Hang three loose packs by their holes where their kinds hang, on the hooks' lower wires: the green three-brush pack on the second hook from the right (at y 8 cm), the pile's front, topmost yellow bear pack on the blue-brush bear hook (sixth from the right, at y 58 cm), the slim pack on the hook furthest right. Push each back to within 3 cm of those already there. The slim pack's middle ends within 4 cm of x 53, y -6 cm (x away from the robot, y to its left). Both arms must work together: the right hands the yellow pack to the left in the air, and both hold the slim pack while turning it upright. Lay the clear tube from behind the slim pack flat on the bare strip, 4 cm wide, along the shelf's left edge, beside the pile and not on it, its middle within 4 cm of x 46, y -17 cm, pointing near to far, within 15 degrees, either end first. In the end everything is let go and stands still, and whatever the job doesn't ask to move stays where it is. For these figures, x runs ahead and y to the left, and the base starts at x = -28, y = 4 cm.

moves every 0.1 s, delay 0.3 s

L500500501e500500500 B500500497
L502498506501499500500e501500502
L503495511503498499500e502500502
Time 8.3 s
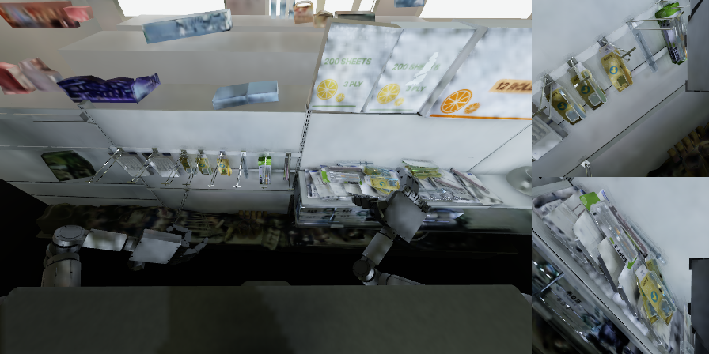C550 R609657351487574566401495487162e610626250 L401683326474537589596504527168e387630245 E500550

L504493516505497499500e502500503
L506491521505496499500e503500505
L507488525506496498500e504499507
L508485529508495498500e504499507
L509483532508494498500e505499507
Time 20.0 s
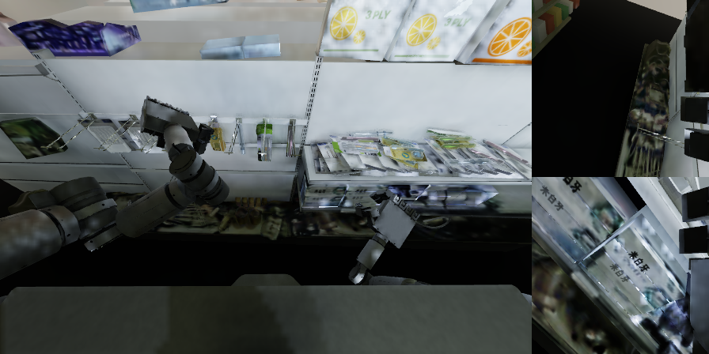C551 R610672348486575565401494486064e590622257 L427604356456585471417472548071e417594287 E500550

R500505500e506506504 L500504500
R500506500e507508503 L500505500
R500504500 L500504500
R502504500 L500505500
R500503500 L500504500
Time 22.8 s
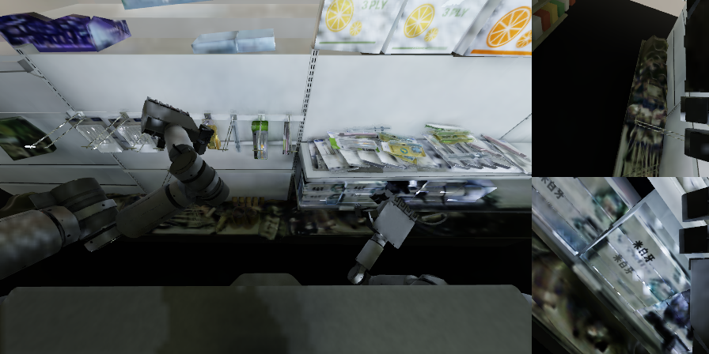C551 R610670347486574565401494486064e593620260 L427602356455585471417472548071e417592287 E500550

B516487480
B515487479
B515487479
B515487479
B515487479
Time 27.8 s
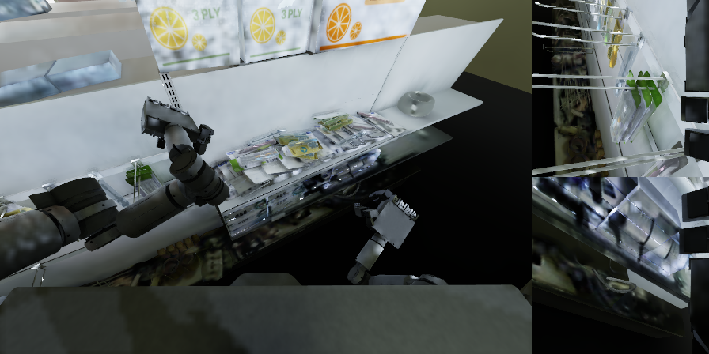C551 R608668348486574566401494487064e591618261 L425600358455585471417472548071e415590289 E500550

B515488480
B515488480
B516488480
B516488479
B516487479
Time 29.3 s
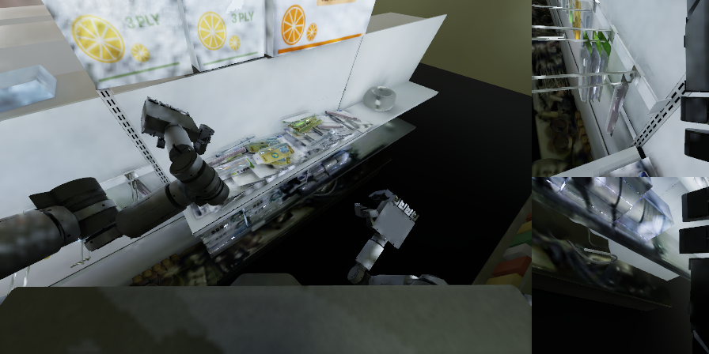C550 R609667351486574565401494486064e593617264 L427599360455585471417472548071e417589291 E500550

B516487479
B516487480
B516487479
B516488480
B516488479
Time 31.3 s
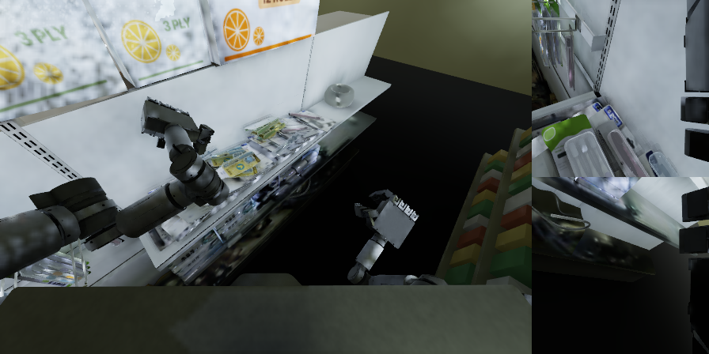C551 R608669349486574565401494486064e592619261 L426601357455585471417472548071e416591288 E500550

L501507500e501502499
L504523500500497500500e502507495
L507541498501495499500e505512490
L507552496501496500500e504517487
L507553495502497500500e504517486
L505544495502498500500e503514488
L502528496e502509492
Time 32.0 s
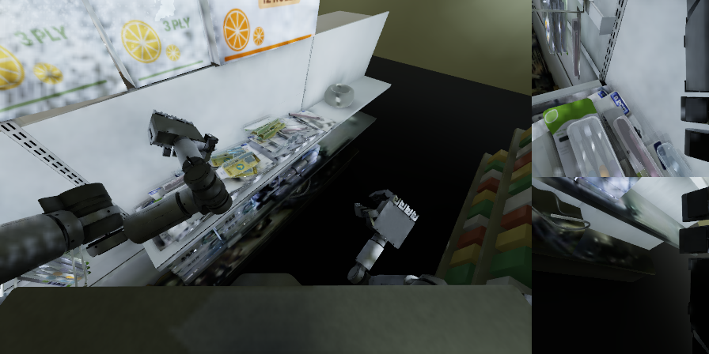C551 R608669349486574565401494486064e592619261 L428614357458586470414473543071e417595285 E500550

L501511497e501504497
L500502499
hold
hold
hold
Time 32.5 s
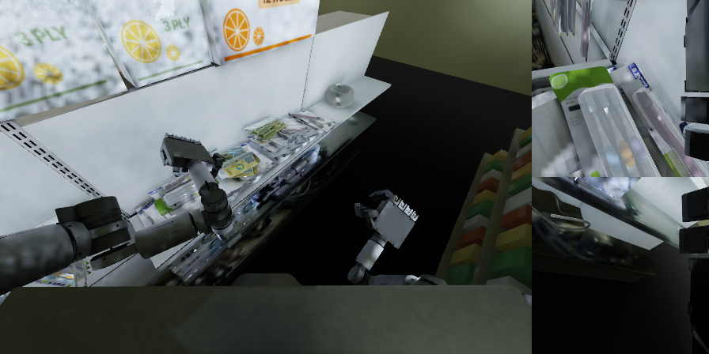C551 R608669349486574565401494486064e592619261 L430630355459586471413472541071e418600280 E500550

L499513501e500504497
L496537500499500500500e498509493
L494541498497500500500e497510493
L496520498e499505496
L499504499
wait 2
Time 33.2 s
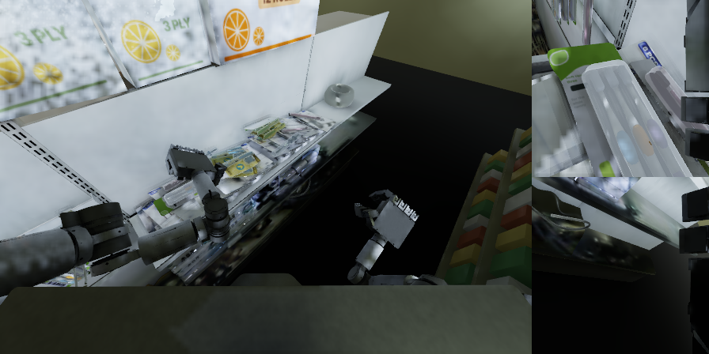C551 R608669349486574565401494486064e592619261 L429641355459586470413473542071e417603278 E500550

hold
L500502500500500500491
L500503500500500500491
L499503500
L499503500
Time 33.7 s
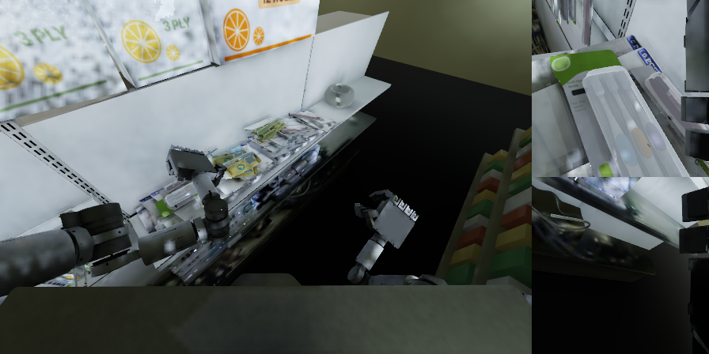C551 R608669349486574565401494486064e592619261 L429642355459586470413473542069e417603278 E500550

L500503500
L500503500
L500502500
L500503500
L500503500
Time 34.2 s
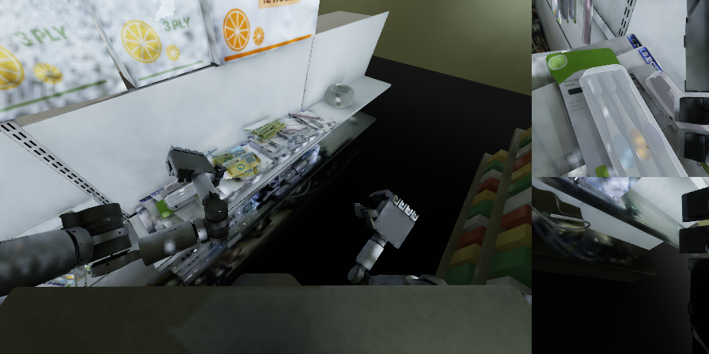C551 R608669349486574565401494486064e592619261 L428643355459586470413473541064e417603278 E500550

L499503500
L499503500
L500502500
L500502500500500500482
L500503500500500500482
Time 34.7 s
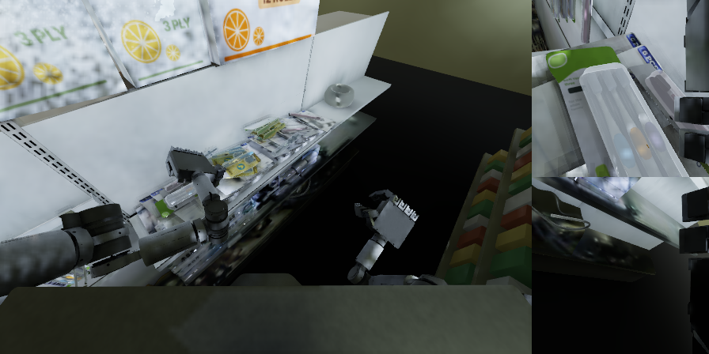C551 R608669349486574565401494486064e592619261 L428644355459586470413473541063e417603278 E500550

L500502500500500500473
L500501499500500500478
L500501499500500500489
hold
hold
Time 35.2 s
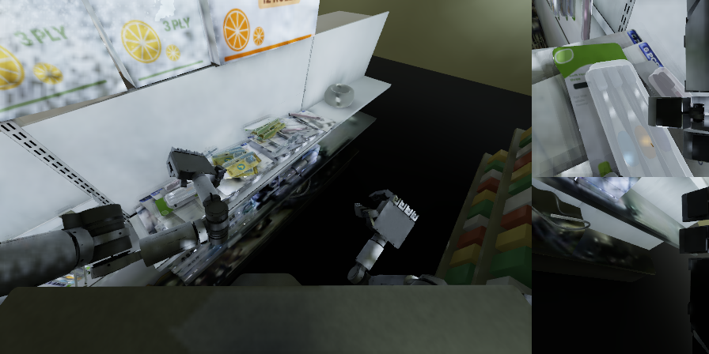C551 R608669349486574565401494486064e592619261 L428645355459586470413473541036e418603277 E500550

hold
L500500500500500500506
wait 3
L502486500e500497503
L506454497e501491509
L509434493e503486512
L506448493e503488510
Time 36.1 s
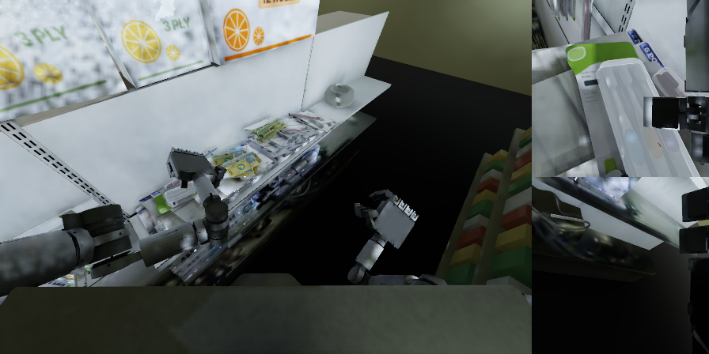C551 R608669349486574565401494486064e592619261 L428644355459586470413473541032e418603278 E500550

L503478498e501494505
L502496500
hold
hold
hold
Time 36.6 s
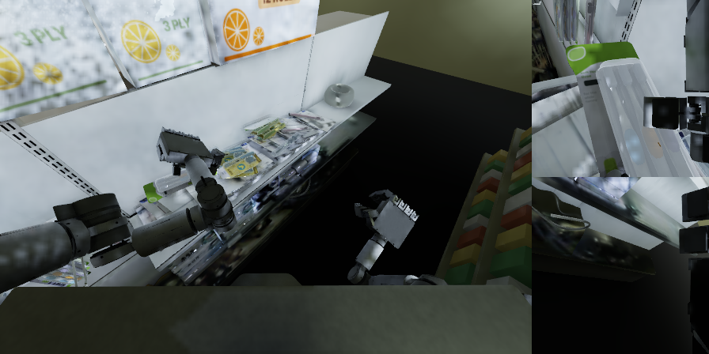C551 R608669349486574565401494486064e592619261 L431622352459586470413472541032e418599281 E500550

L502501501500501500500e500501499
L508502501499505500500e500505496
L516502501499509500500e501509492
L522502501499513500500e502512489
L527500500499516500500e503515485
L529496500500517501500e505517481
L528491501502518502500e505518477
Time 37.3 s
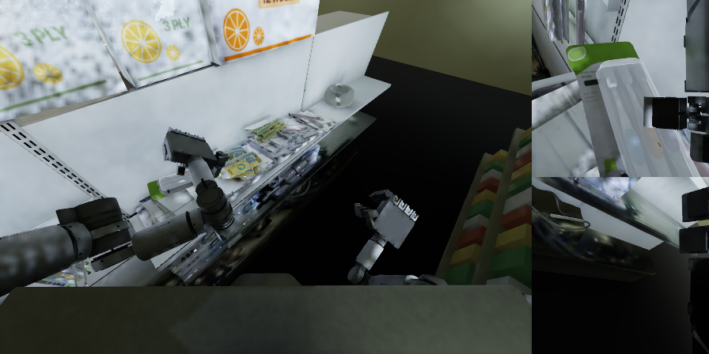C551 R608669349486574565401494486064e592619261 L435623353455585473418472550032e419601279 E500550

L525485501505518502500e505519474
L518478501507516504500e505518471
L509472501509514506500e506517470
L499467500511511508500e505516468
L489464499513507511500e505513466
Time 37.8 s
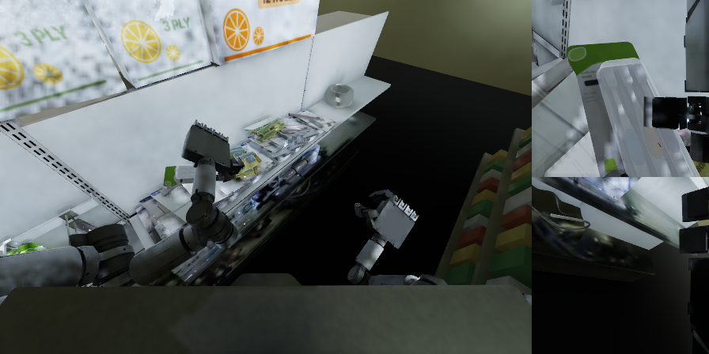C551 R608669349486574565401494486064e592619261 L449618354446584492439467572032e421609269 E500550

L480462498514504514500e505511466
L472463495513502516500e505509466
L468464492512499517500e505507467
L467468489510497518500e505504469
L468469488509497520500e504502473
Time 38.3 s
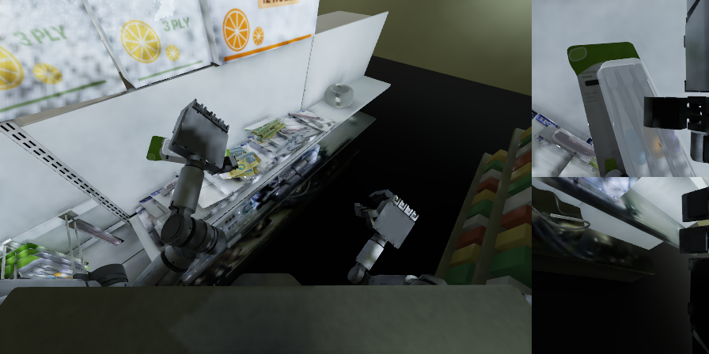C551 R608669349486574565401494486064e592619261 L445596354428566524465437569032e424617250 E500550

L472474487507496519500e503501475
L477479488506496517500e503500479
L483483490504497514500e503499483
L488488492502497510500e502499488
L494494495502499505500e501500493
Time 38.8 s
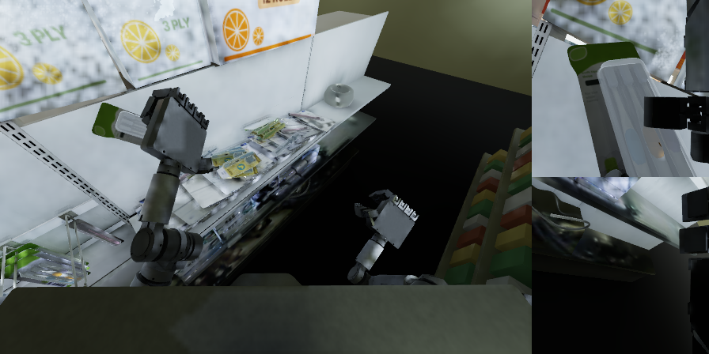C551 R608669349486574565401494486064e592619261 L430579348410534529487418556032e426619236 E500550

L498498498e500500497
hold
hold
hold
hold
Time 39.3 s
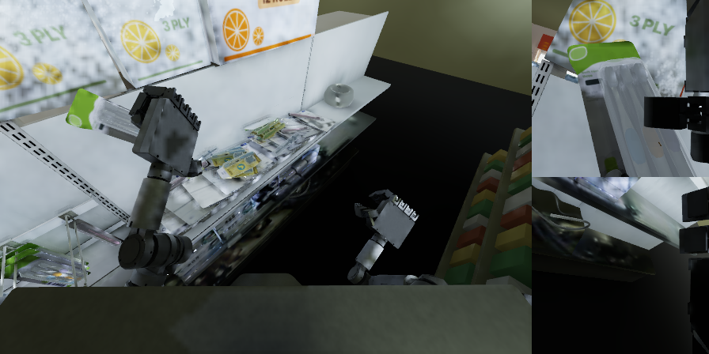C551 R608669349486574565401494486064e592619261 L425573345405517527499414551032e427618230 E500550

L501505500499500500500e501499497
L506517501496503501500e501499490
L513532500492507502500e501498482
L519545497489510502500e501496473
L523556492488512502500e501493466
L525562484488514500500e501489460
L524561476489513499500e502483456
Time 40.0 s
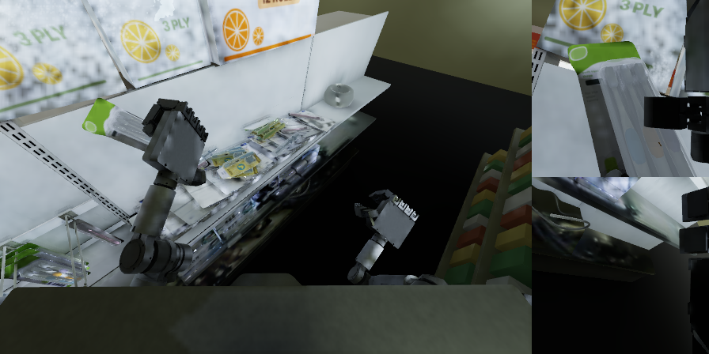C551 R608669349486574565401494486064e592619261 L428582345407516532506418557032e427617224 E500550

L523559468490512494500e501479456
L516554461491509493500e498477457
L508545457494506493500e500471458
L499539454495502492500e501466461
L490531453496498492500e501464465
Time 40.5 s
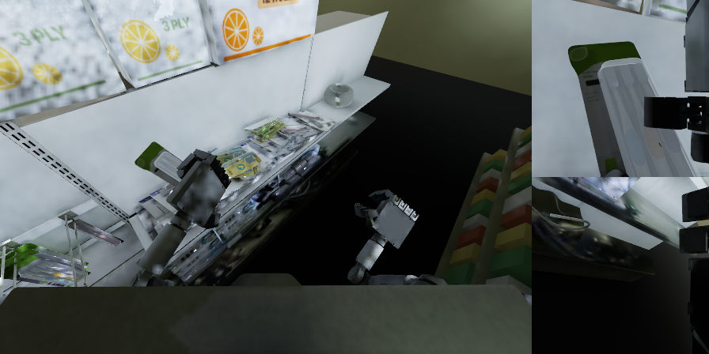C551 R608669349486574566401494486064e592619261 L441613333417527550519430569032e428609203 E500550

L482525453496494493500e501463470
L476519455497492496500e500464475
L474515459497491497500e500468481
L475509466498491498500e501473487
L480506474498493499500e501480491
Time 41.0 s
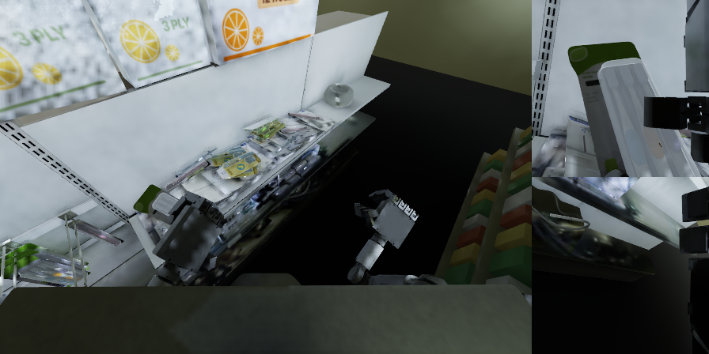C551 R608669349486574566401494486064e592619261 L439628311422540548511432573032e428593185 E500550

L488504485499496500500e500489495
L496502495e500497499
hold
hold
hold
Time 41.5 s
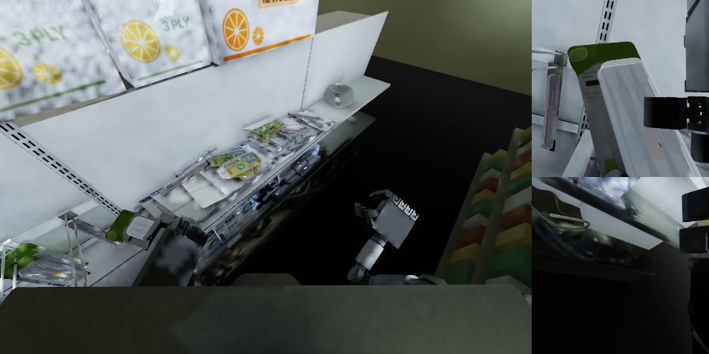C551 R608669349486574566401494486064e592619261 L428632295417543537499434575032e429580178 E500550

hold
L500502499500500501500e500500500
L502506497500502505500e500503501
L505513494501505510500e499507501
L506520490502508514500e498511502
L506526486503510518500e498514503
L503532481503511520500e497517504
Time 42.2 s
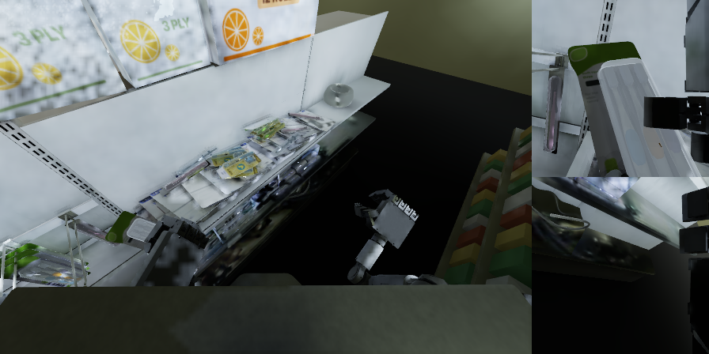C551 R608669349486574566401494486064e592619261 L428633294416540537501434575032e429580178 E500550

L500537476502512521500e495519505
L495541471502512522500e494521506
L490543467501512520500e493522507
L481541465501511519500e492523509
L472538463502508518500e491524510
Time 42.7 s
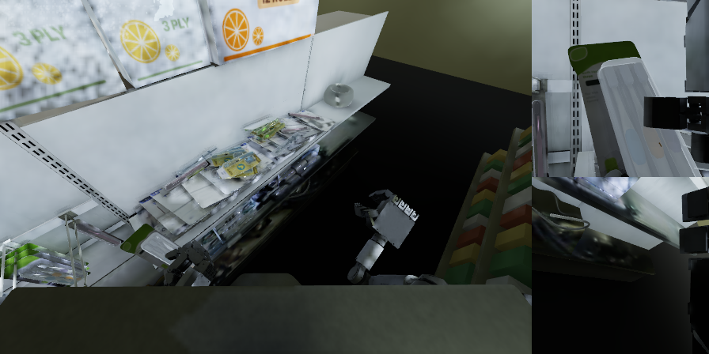C551 R608669349486574566401494486064e592619261 L430647286416508554538436567032e427588180 E500550

L467532461501506515500e490524511
L462524462501504513500e489522511
L458516466502501511500e488522512
L457508470503497509500e488521512
L458501473504495508500e488518512
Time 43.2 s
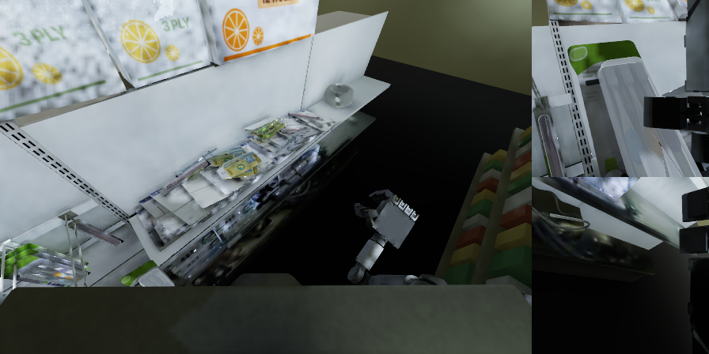C551 R608669349486574566401494486064e592619261 L418668264432476569571454554032e422602186 E500550

L460495477505494507500e488517511
L465491481506492505500e490514510
L469490484505492504500e491511509
L476488489505493503500e494508507
L482491492504494503500e495506505
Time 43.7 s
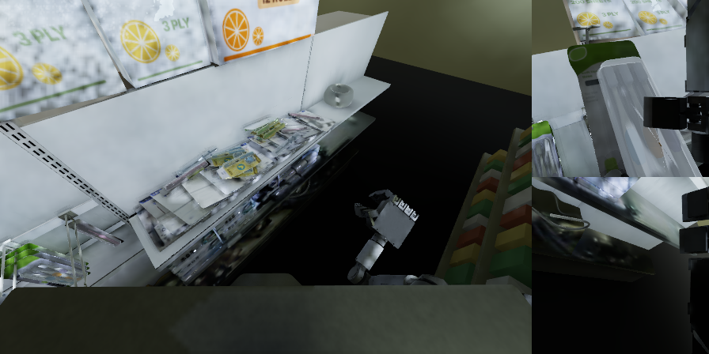C551 R608669349486574566401494486064e592619261 L398669250433462564574461554032e416611191 E500550

L490495495502497501500e497504503
L497499499e499502501
hold
hold
hold
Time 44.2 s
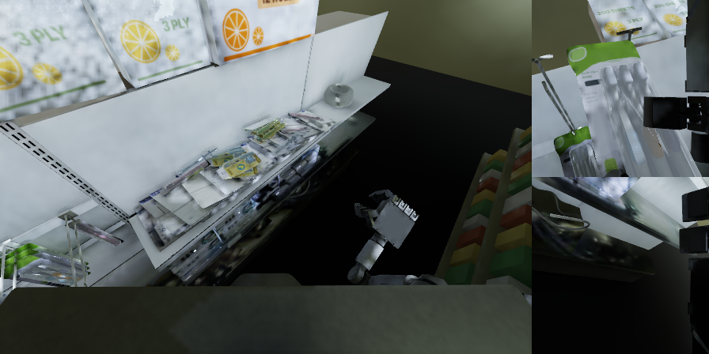C551 R608669349486574566401494486064e592619261 L387664244429453553570460559032e413615195 E500550

hold
L498500499e497501500
L494501496501500499500e490503500
L488501493502499498500e481505501
L483502491e475506503
L478502490501499499500e470507504
L474501489e467506506
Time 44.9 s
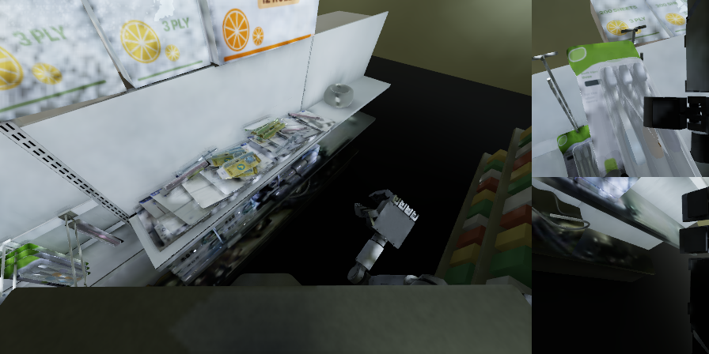C551 R608669349486574566401494486064e592619261 L385664243428453552569459559032e409616195 E500550

L472499490499499500500e469504506
L471498491498498502500e474501505
L478497493498499503500e479501505
L487499496e488500503
L495500499e496500501
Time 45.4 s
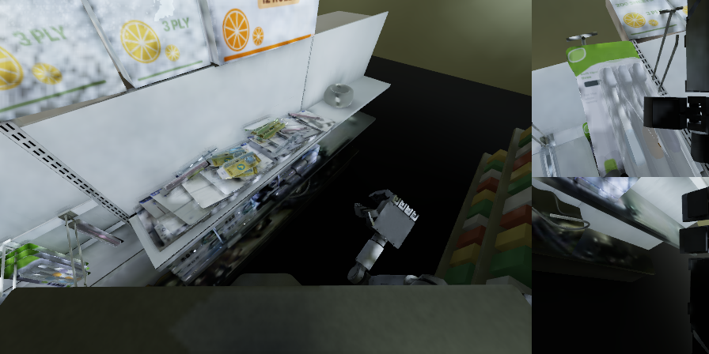C551 R608669349486574566401494486064e592619261 L372664237426453549567458561032e394619198 E500550

hold
hold
hold
hold
hold
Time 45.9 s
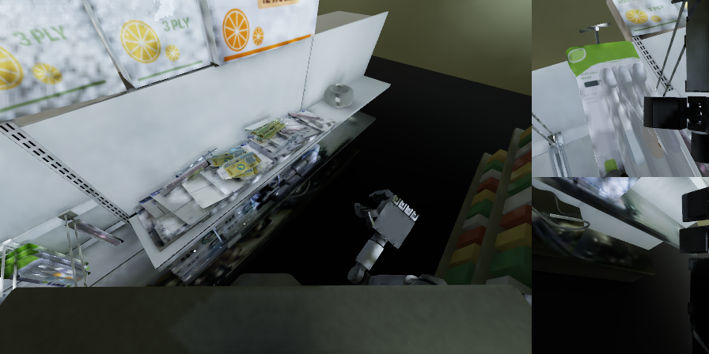C551 R608669349486574566401494486064e592619261 L367663236427453550568460562032e388619199 E500550

Le504499497
L500500501499501501500e510496491
L498498502e514493486
L498496504e515490484
L496493506e520487480
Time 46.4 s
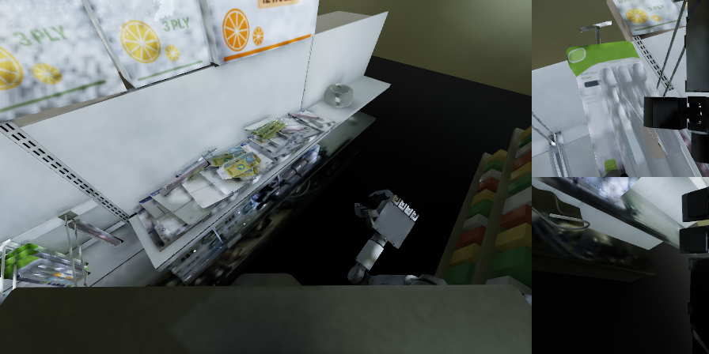C551 R608669349486574566401494486064e592619261 L367664236427453550568460562032e389619198 E500550

L496490507500498500500e520487481
L498492504e515491488
L499496501e507496495
hold
hold
